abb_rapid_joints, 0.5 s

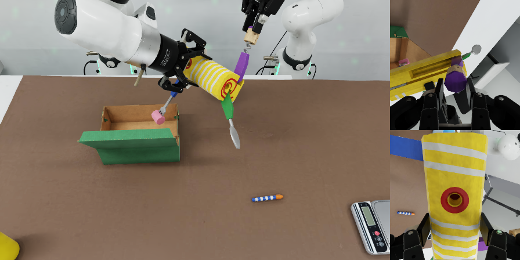R joints 0 11 20 -85 45 91 156, 502 -21 377, -32 67 -67, -54 45 71, 68. L joints 23 -49 -42 -121 -46 127 -115, 456 93 471, 66 -31 -69, 74 45 50, 35. Camera 1064 -33 896, -59 -1 -81, -1 100 0
T_ROB_R: MoveAbsJ [0.2,10.9,19.7,-84.6,45.4,91.1,155.7], vmax, fine, tool0;
T_ROB_R: g_MoveTo 68.4;
T_ROB_L: MoveAbsJ [22.7,-49.2,-42.0,-121.1,-46.0,127.1,-115.5], vmax, fine, tool0;
T_ROB_L: g_MoveTo 34.6;

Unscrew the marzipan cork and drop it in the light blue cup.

T_ROB_R: MoveAbsJ [0.8,11.8,19.1,-83.4,45.3,90.5,155.0], vmax, fine, tool0;
T_ROB_R: g_MoveTo 28.0;
T_ROB_L: MoveAbsJ [23.1,-49.9,-42.6,-121.8,-46.6,128.1,-116.9], vmax, fine, tool0;
T_ROB_L: g_MoveTo 45.7;
